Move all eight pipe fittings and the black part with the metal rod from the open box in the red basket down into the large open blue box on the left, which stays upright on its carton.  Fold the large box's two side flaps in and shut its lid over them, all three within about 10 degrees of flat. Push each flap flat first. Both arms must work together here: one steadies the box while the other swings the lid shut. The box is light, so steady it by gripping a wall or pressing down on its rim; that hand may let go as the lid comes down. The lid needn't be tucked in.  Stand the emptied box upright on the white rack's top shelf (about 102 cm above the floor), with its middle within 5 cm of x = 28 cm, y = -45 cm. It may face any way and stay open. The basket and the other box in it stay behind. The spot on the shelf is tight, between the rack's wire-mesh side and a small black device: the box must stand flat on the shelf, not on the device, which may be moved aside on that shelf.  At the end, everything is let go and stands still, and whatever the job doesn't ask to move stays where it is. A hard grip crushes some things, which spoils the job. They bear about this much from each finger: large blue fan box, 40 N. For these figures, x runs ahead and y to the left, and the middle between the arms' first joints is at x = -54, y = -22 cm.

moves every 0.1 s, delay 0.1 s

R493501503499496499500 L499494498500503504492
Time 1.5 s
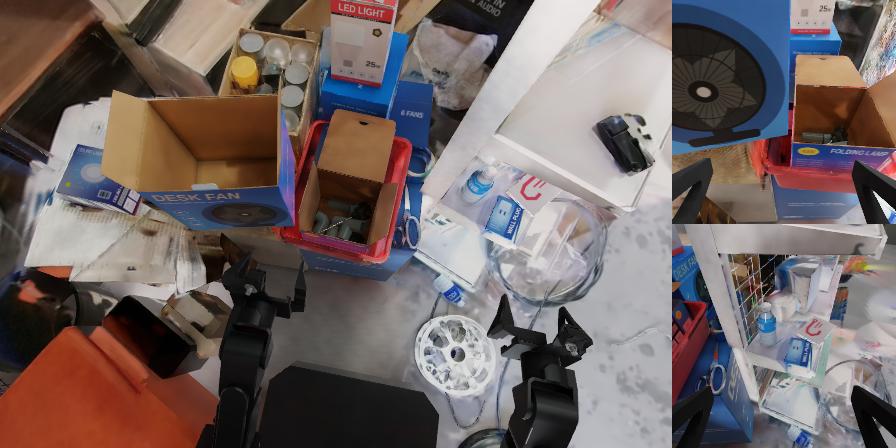C574 R582667260521536591598499478099e570692151 L465669282517537591598501481099e430691177

R486501507498492498500 L497488495499506508492
R470503515494482496492 L493470490499513518472
R457504523492474494492 L492454486500519526477
R454504528491471493488 L489441486503522529463
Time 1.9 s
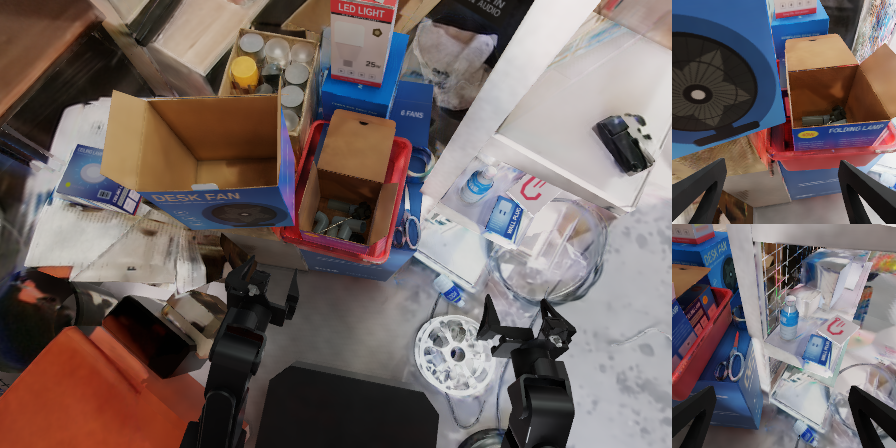C574 R572668263504541591600496497093e574690154 L464665278522547585593516467073e422688181

R452507527490470493492 L492443485502523530476
R452508528490471492489 L495452489500520527473
R452510528490471493493 L499460492498519523487e449435552
R451510529490470493489 L502472494494518520488e446418547
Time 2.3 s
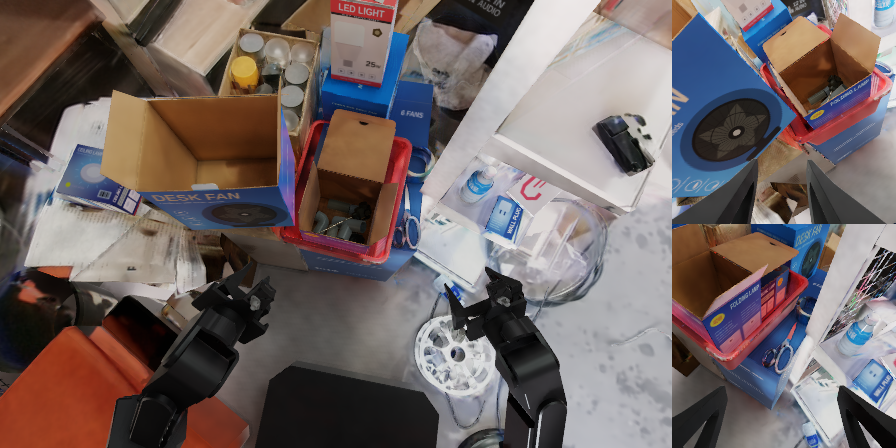C574 R547669274465554576588490547076e585682174 L463645271531561573562545436026e396664204

R454512528489471492493 L496479496491517522500
R455512529488472492489 L497483498490516520493
R453514528488472493493 L498485501490514517495e478415528
R453513527489474494490 L499488501490513516493e488423523
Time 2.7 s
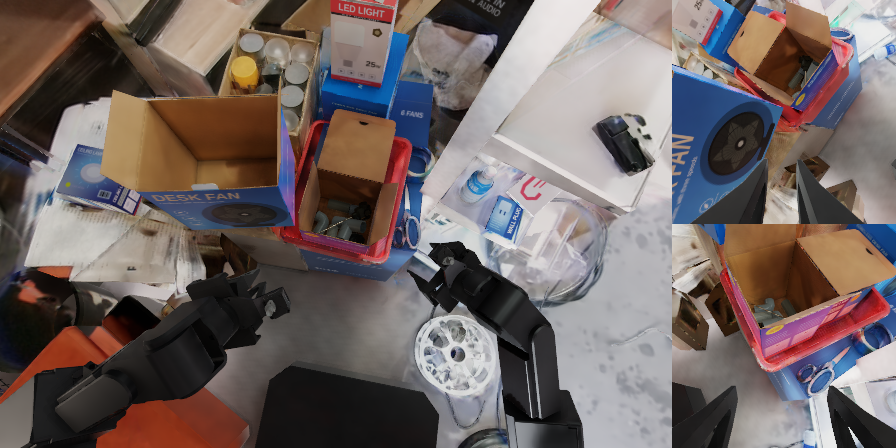C574 R531671282445566551562490578063e588672194 L465638268531576557534547418018e382636218

R456513525489476494494 L495488503491511517500
R467512520490481495494e484459549 L499489503491511515495
R476511517492487496500e485463539 L500488503491511514500
R487511510495492496500 L498487502490511515500e510435513
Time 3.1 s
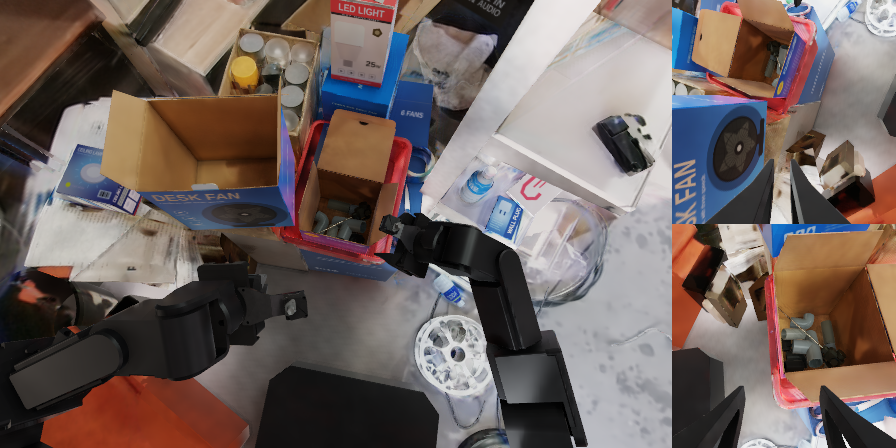C574 R514673290437574524532497595053e582657215 L467633266524589539506539408010e381609227

R491509506495496498500 L497486504491511515500e514436511
R494504503498498499500 L498488505493509513500
R497502502 L502491504493508510500
R497500501 L503495502495506507491
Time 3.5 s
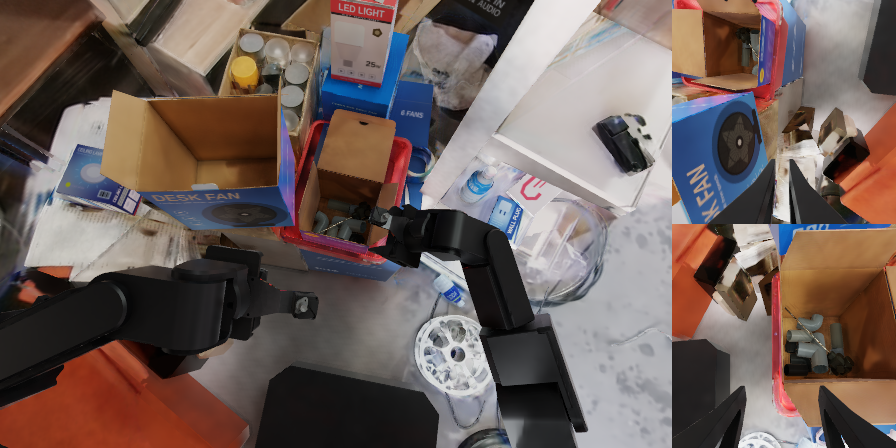C574 R511676292438576517527500596052e580652221 L466629266512596524484526405009e386588231

R498501501 L501494504498502505491e511474503
R498501501 L500498501498501503500e506484500
R498501501 L500498502
R497500500
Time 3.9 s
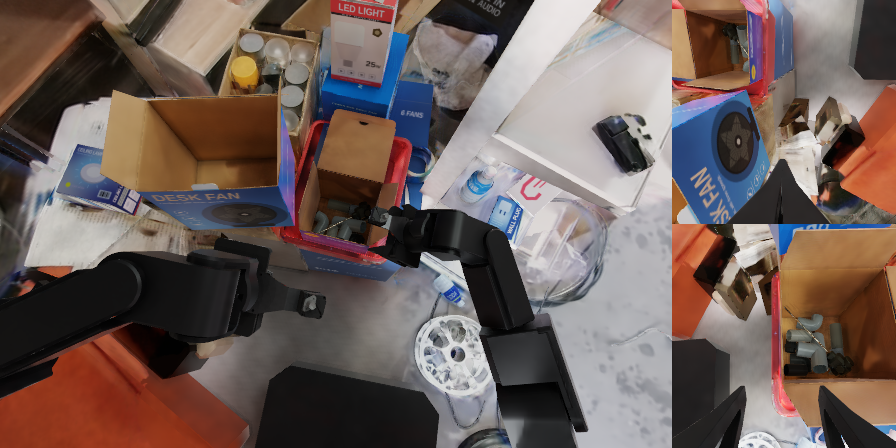C574 R511676292438576517526500596052e580651221 L466628266507598520479521405000e390580232

R498499500
hold
hold
hold
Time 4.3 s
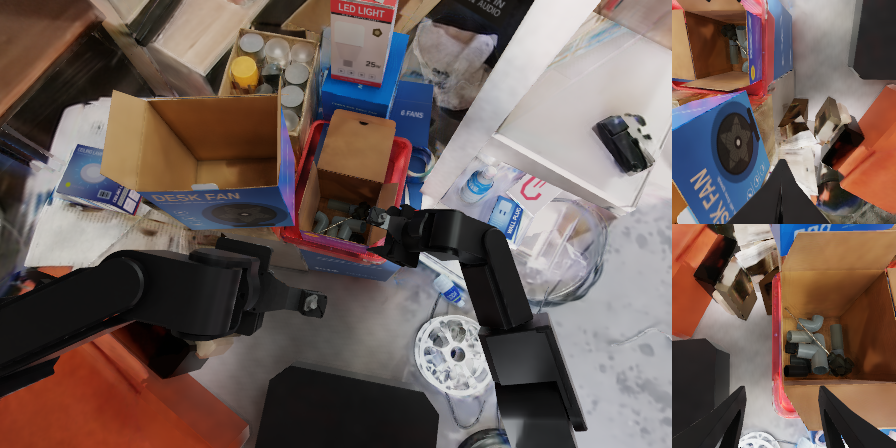C574 R511676292438577517526500597052e579651221 L467628266507598520479521405000e390580232

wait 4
R501505501
R501510502
R502523503498500500500
R500532502
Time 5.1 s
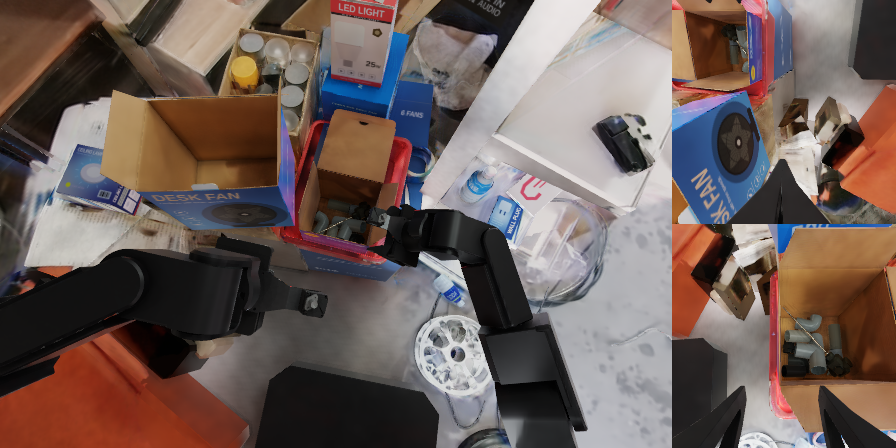C574 R511678293438576517526499597052e579651221 L467628266507598520479521405000e390580232

R498537499
R496538496
R488534497498500500492
R480531497497499500492
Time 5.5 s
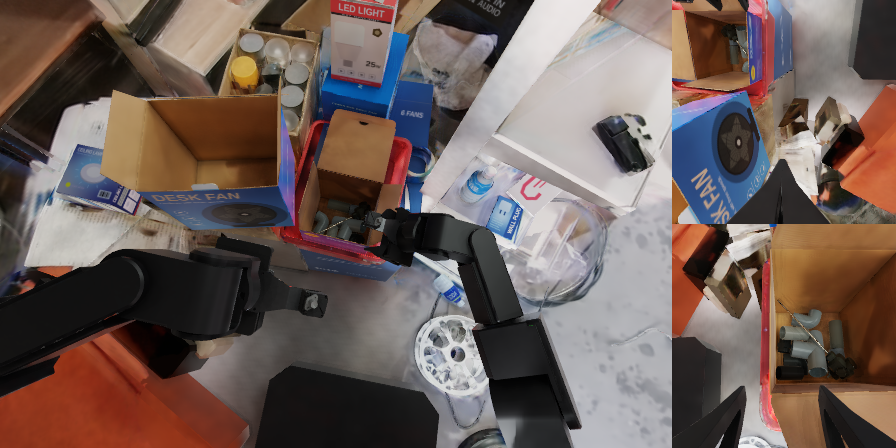C574 R510691295438577518526498597048e575652222 L467628266507598520479521405000e390580232

R475521500497499501489
R474517502498500500493
R481513504499501500492
R486509504
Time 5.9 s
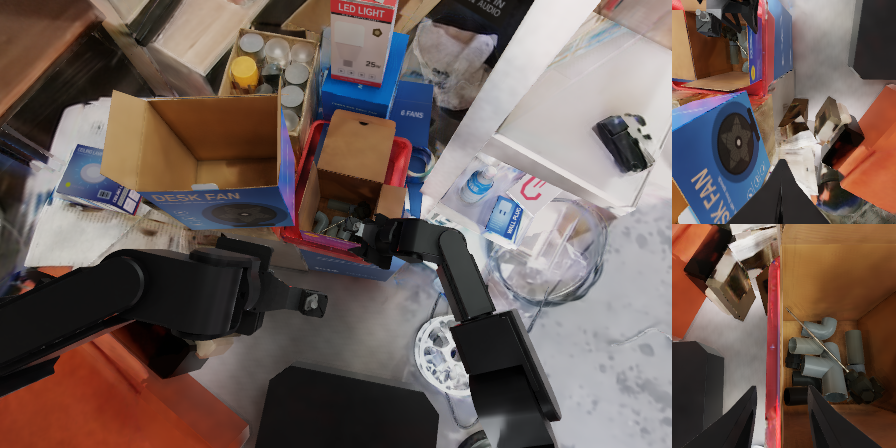C574 R500697295437576516525500597035e569652224 L467628266507598520479521405000e390580232

R492508502
R495505501
R498503501499500500469
R500502501499500500469
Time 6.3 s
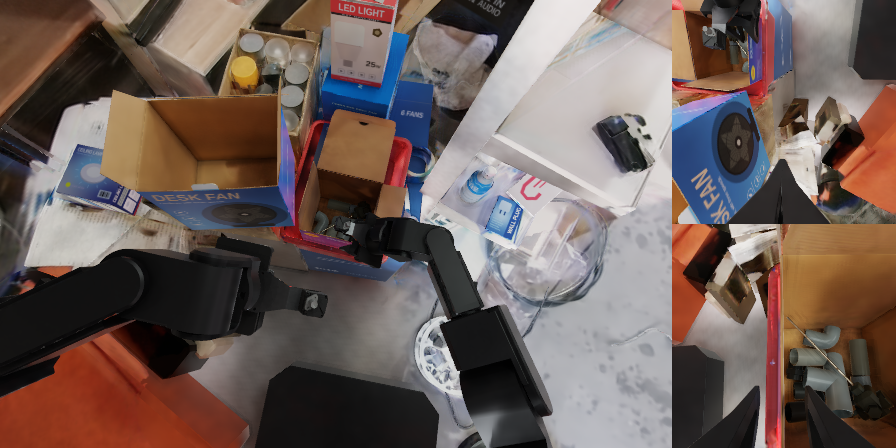C574 R497700296437576516525501597017e566650226 L467628266507598520479521405000e390580232

R501501501500500499484
R501502500
hold
hold
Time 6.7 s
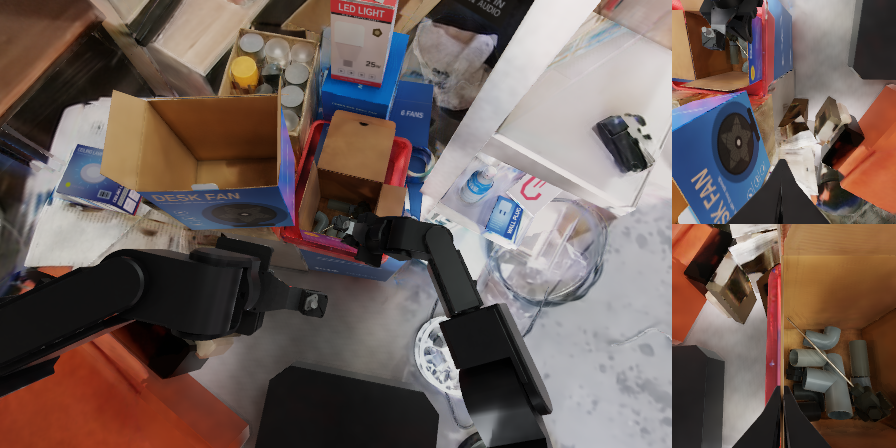C574 R497699296437576515524501597002e566650226 L467628266507598520479521405000e390580232

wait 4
R501498499
R502494499
R506485499
R506476498
R506460500502500503499
